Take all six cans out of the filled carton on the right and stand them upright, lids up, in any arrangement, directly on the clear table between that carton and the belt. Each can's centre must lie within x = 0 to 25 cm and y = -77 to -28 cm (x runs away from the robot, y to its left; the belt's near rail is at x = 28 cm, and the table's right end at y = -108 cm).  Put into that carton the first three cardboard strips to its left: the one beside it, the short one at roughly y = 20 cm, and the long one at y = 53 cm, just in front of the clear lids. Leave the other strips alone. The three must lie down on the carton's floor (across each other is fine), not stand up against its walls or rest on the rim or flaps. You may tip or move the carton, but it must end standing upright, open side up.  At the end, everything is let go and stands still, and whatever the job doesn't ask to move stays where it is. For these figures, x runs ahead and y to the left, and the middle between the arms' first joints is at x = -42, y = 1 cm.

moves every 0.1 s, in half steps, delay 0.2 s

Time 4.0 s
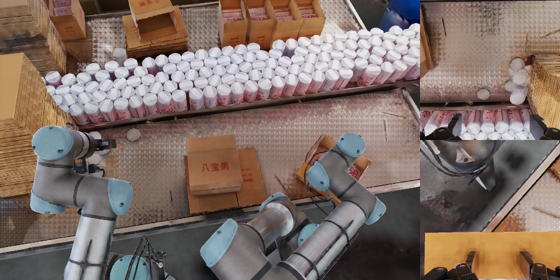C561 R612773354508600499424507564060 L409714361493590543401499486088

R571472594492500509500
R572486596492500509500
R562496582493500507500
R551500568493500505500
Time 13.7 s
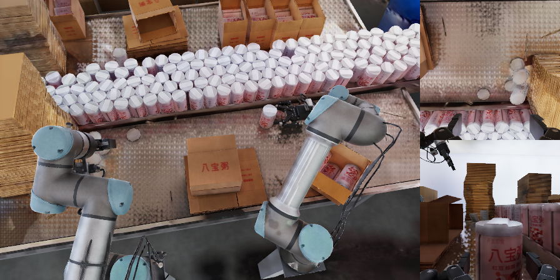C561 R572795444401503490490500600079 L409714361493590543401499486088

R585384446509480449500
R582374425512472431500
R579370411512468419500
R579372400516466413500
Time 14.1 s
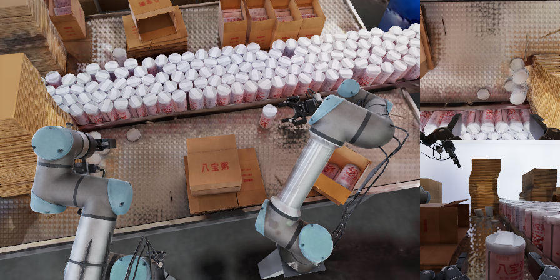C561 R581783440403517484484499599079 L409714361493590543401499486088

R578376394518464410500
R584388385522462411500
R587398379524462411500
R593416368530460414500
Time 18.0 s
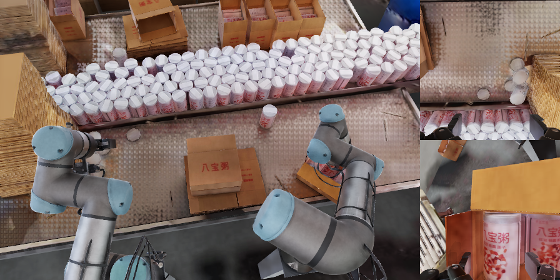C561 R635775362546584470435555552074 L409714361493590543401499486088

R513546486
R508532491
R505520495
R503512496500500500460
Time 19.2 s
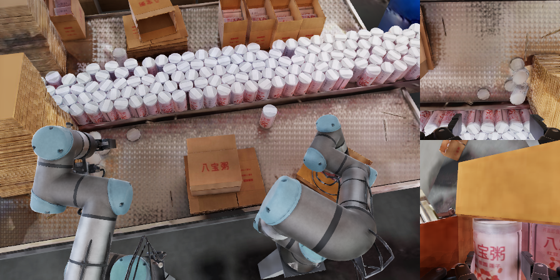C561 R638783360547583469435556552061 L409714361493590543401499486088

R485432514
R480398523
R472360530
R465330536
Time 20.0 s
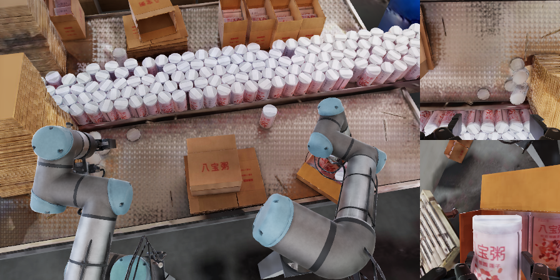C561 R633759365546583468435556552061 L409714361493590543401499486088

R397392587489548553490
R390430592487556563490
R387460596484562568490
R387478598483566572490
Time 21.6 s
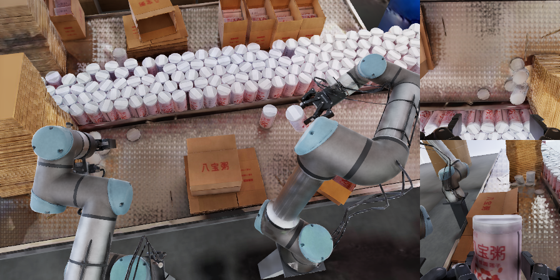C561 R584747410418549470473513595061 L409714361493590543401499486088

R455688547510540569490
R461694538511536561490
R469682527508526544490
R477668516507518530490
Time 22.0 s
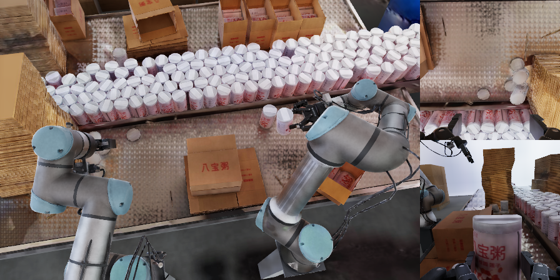C561 R578768417403521487488504599061 L409714361493590543401499486088

R482640509503512517490
R487616504502506511490
R491586503501504504490
R496566501
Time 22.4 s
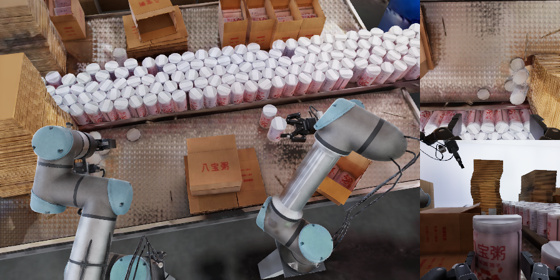C561 R575788419401509495495500600061 L409714361493590543401499486088

R498542502
R498524502
R500512502
R500504502
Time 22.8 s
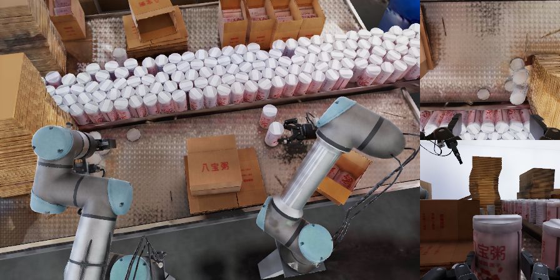C561 R574795419400509496496500600061 L409714361493590543401499486088

hold
hold
hold
hold
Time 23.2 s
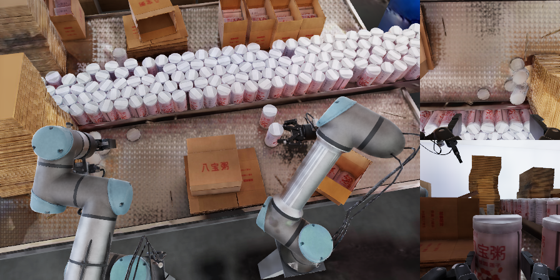C561 R574796419400508496496500600061 L409714361493590543401499486088

R500498500
R500500500
R500500500500500500517
R500502500500500500517
R506486499500500500517
R512470500500500500517
R524436500500500500517
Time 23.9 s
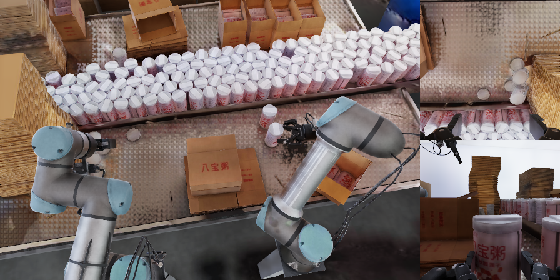C561 R574796419400508496496500600061 L409714361493590543401499486088

R538406501
R549366499501498494500
R558338496504496487500
R557316486510494467500
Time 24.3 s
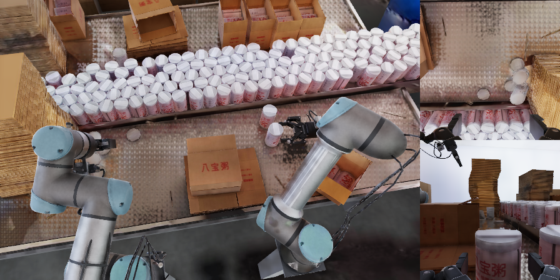C561 R577788419400508496496500600078 L409714361493590543401499486088

R555304475517490448500
R553302465523488431500
R552304457527484419500
R557330445534482413500
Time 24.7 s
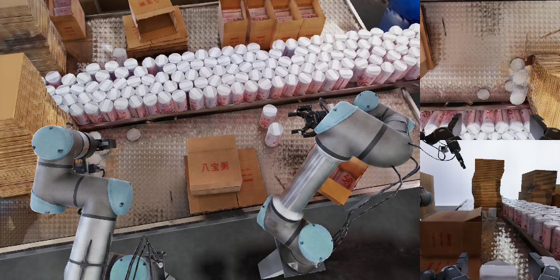C561 R584766417403523494492496600078 L409714361493590543401499486088

R562356436538480411500
R573402424546476413500
R583440413550472415500
R593484403553468420500
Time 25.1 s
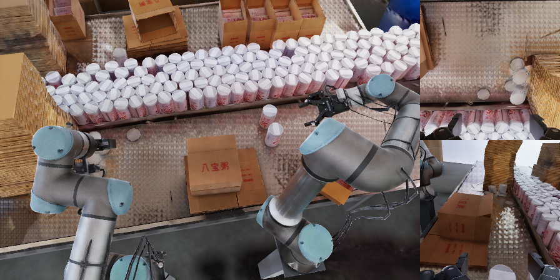C561 R591746411418557492481486597078 L409714361493590543401499486088

R600518394556464425500
R605542389558460427500
R608554385560460427500
R603558390557460431500
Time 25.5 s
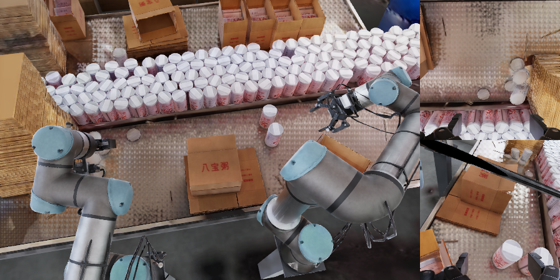C561 R602744399442581499462474589078 L409714361493590543401499486088

R598558394552462434500
R586552408545466443500
R575546420539472450500
R558538437529478463500
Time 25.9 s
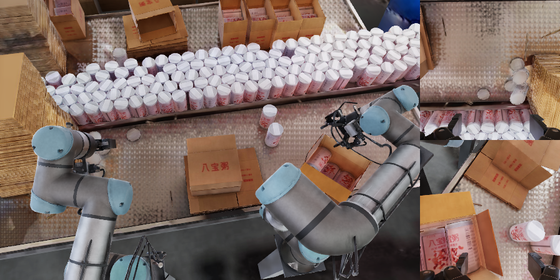C561 R614751386466593512440468573078 L409714361493590543401499486088

R545530451523482472500
R530520469516488480500
R518512481508494487500
R510508490505496493500
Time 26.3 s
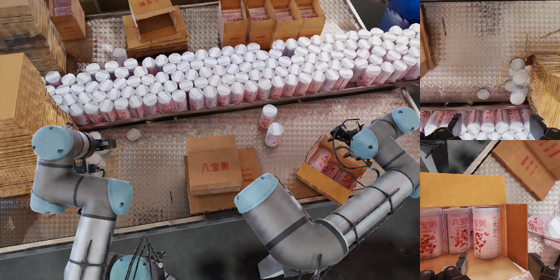C561 R621755379478595521429470563078 L409714361493590543401499486088

R505504495
R503504496
hold
hold
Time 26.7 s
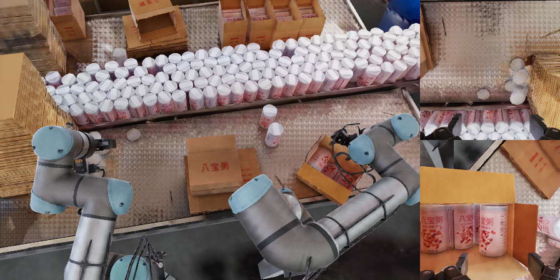C561 R622755377481595523427471562078 L409714361493590543401499486088

hold
hold
hold
hold
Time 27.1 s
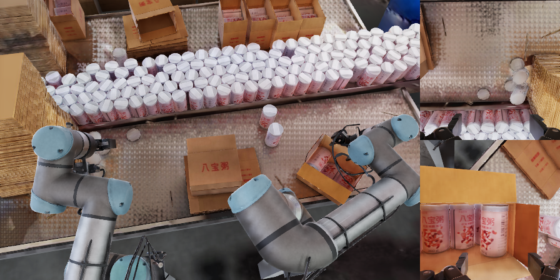C561 R622756377481595523427471561078 L409714361493590543401499486088

R493512503503502505490
R487524502506502509490
R475554504513502519490
R464578506518502524490
R460602507520502524500
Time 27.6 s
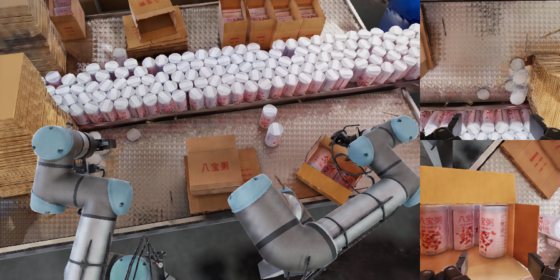C561 R621758377479595525428468561073 L409714361493590543401499486088

R458620509518502522500
R464620510513502517500
R470614509508502510500
R478594508505500507500
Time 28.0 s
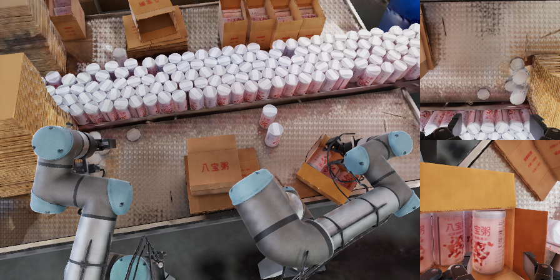C561 R616770378470590532432456559068 L409714361493590543401499486088

R482578507
R484560507
R487548506
R491532504
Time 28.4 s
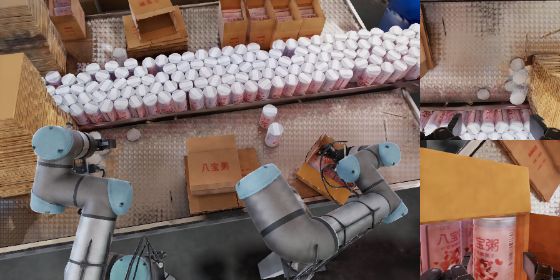C561 R614781379468588534433453558068 L409714361493590543401499486088

R493520503
R496510501498500500460
R498506502498500500460
R498502502498500500460
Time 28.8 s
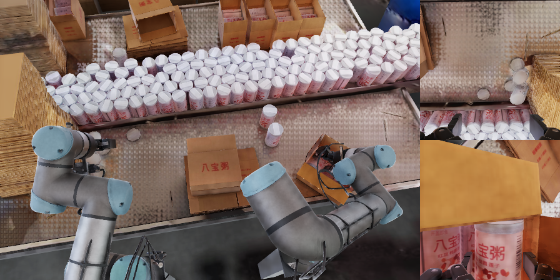C561 R613785380468588534433453558068 L409714361493590543401499486088

hold
R500500500500500500460
R500500498500500500460
R500500498500500500460
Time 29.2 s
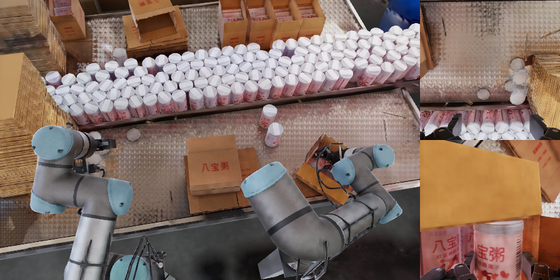C561 R613785380468588534433454558063 L409714361493590543401499486088

hold
R502484498
R504466499
R509428497
R515392497
R519350495
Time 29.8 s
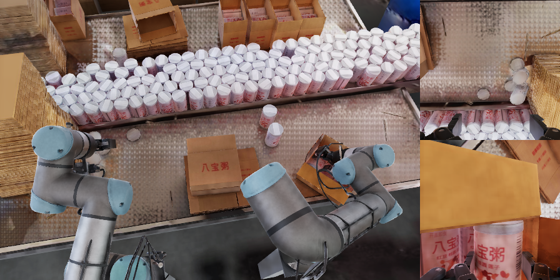C561 R613783380468589533433454558063 L409714361493590543401499486088

R521318494
R517304517490506510490
R513298539480510519490
R502340578461518534490
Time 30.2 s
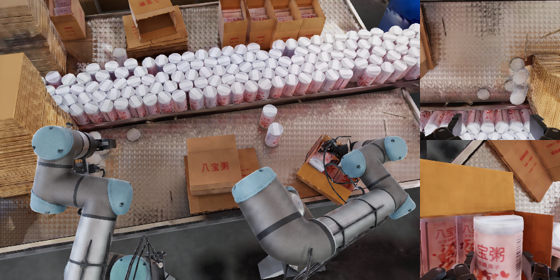C561 R615766380467589533434454559063 L409714361493590543401499486088

R493384608449524546490
R485430631437528556490
R478464646432530561490
R471492653430528565490
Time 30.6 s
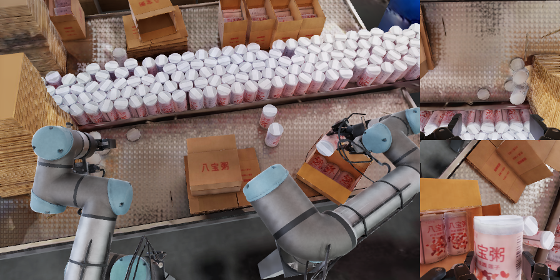C561 R615747389456587522446455571063 L409714361493590543401499486088

R466510658429528567490
R457536661430524571490
R451554662432522573490
R441582660435518578490
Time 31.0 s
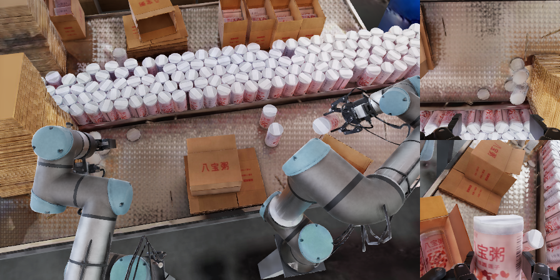C561 R612747407435576504466466588063 L409714361493590543401499486088

R433602657441516581490
R426624651445514582490
R421636646451512583490
R423648637456510577490
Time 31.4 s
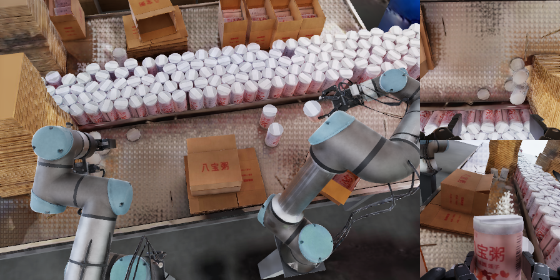C561 R605757426414550493481482597063 L409714361493590543401499486088

R424654627460510574490
R436654594470508556490
R448652566479506539490
R461632538488504522490
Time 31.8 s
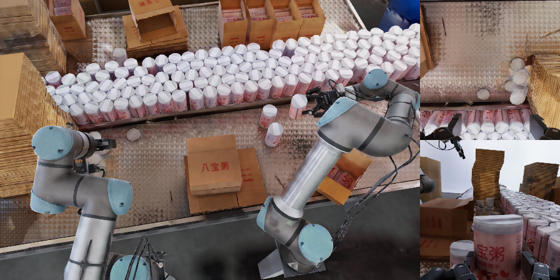C561 R595775442402518490489496599063 L409714361493590543401499486088

R472614519494502511490
R484586509497502506490
R491566506
R495542503
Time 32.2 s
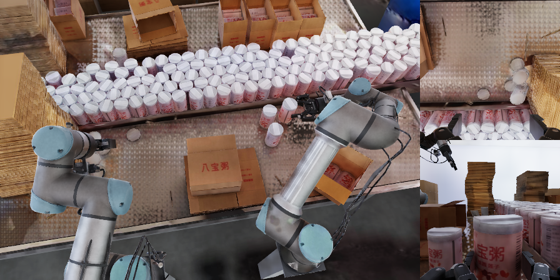C561 R591791447401509490490500600063 L409714361493590543401499486088

R500524502
R500512502
R502504502
hold
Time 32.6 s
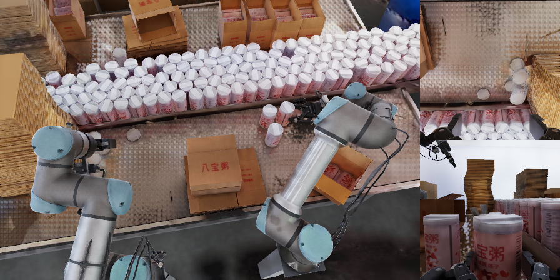C561 R590796447401508490490501600063 L409714361493590543401499486088

hold
hold
R502496500
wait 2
R500500500
R500502500
R500502500500500500516
R500502500500500500516
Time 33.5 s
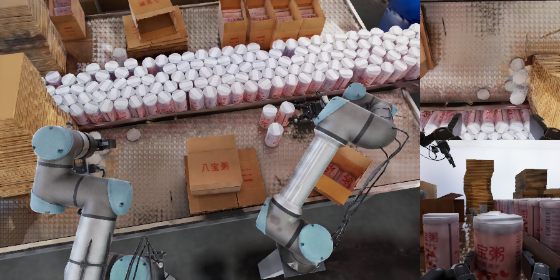C561 R590796447401508491491501600063 L409714361493590543401499486088

R512490500502500500516
R524480500502500500516
R546450494501496492516
R563426487502494486500
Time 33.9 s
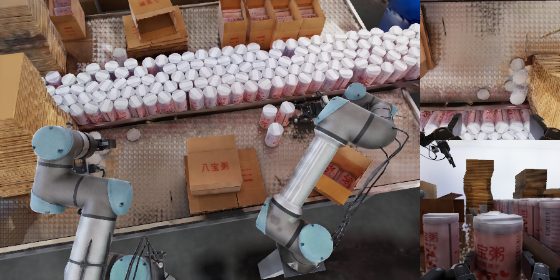C561 R591796447401508491491500600076 L409714361493590543401499486088

R566396459506484465500
R567376435512478445500
R559364411515470429500
R553360396519466418500
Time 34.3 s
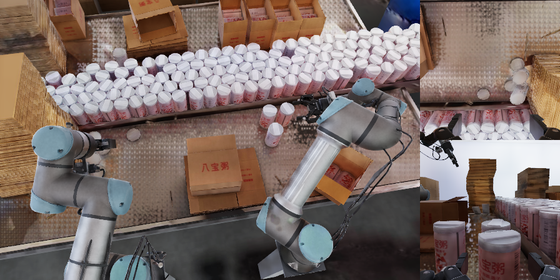C561 R598786445402517487487499599078 L409714361493590543401499486088

R552368381522464412500
R551376373524462411500
R553392361528460412500
R557406354530458412500
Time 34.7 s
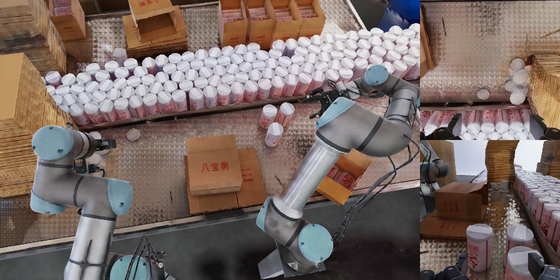C561 R604769432416549477472498596078 L409714361493590543401499486088

R561428342536456415500
R565446333539454418500
R568466323542450422500
R571480318544448425500
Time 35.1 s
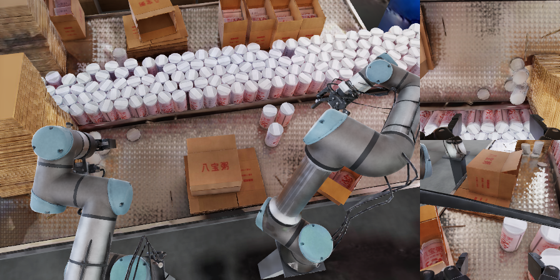C561 R611758414444578473454498589078 L409714361493590543401499486088

R569490321543450430500
R565498329542452434500
R557500350537458442500
R550502369532462449500
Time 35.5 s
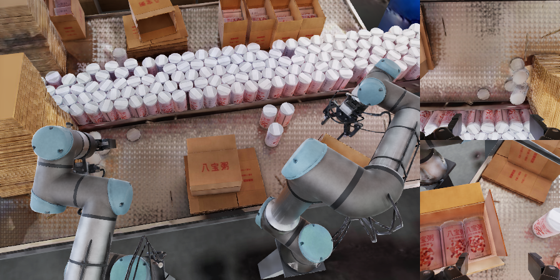C561 R620755392476595481436499577078 L409714361493590543401499486088

R539504397523470461500
R529504420517478471500
R517504448511486482500
R512504470506492489500
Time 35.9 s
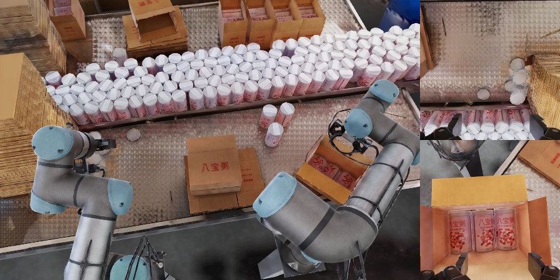C561 R625755377498600492426504567078 L409714361493590543401499486088

R505502483503496492500
R503502492
R503502496
hold
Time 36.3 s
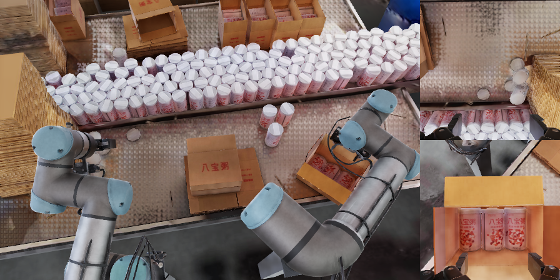C561 R626755374503600495424505565078 L409714361493590543401499486088

hold
hold
hold
hold
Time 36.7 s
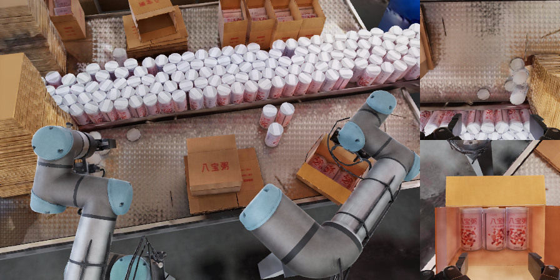C561 R627755373504600495424506564078 L409714361493590543401499486088

hold
R498514498500500502482
R497528495500498502482
R496560491500498502482
R494586489
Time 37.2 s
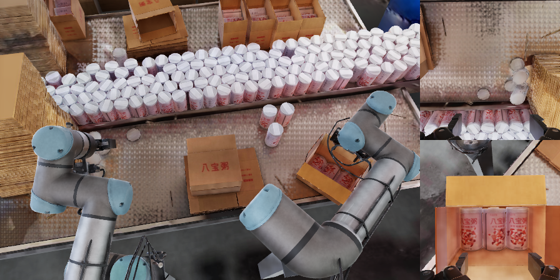C561 R627756373503600495424506564078 L409714361493590543401499486088

R491622482502498500491
R490650478
R492662478
R493664481
